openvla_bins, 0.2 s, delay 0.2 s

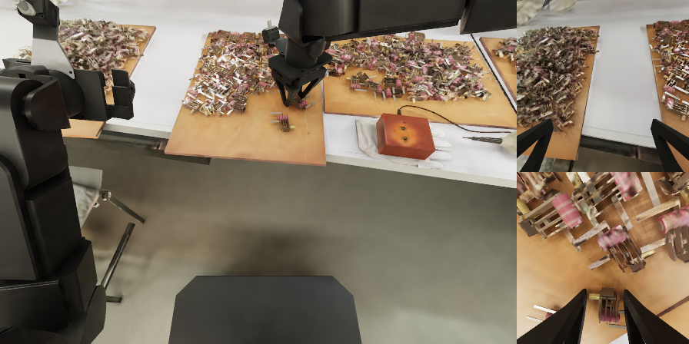R 75 -158 488, -1 50 86, 82 -49 29, 36. L -263 -143 378, -8 -46 88, 99 7 12, 99. Base. Camera 366, 0 -50 -87

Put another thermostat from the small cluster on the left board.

129 129 127 126 129 127 129 128 128 128 128 128 128 254 128 128 128
